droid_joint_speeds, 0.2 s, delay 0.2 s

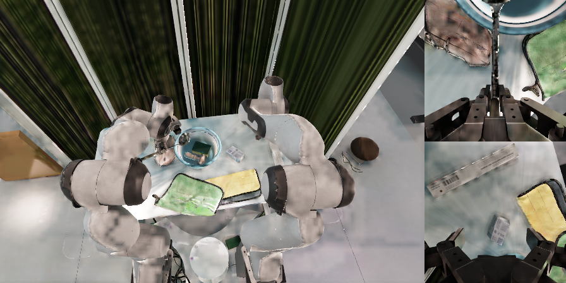R joints 5 -8 -8 -133 -2 125 63, 485 -276 267, 0 0 -100, -94 34 0, 85. L joints -8 -1 -1 -136 13 124 -6, 448 214 190, -14 21 -97, -83 -56 0, 12. Camera -186 -17 1254, 53 -2 -85, -5 -100 0

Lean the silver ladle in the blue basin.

[0.00, 0.00, 0.00, 0.00, 0.00, 0.00, 0.00, 0.00, -0.17, 0.33, -0.14, 0.46, 0.04, -0.36, -0.34, 1.00]
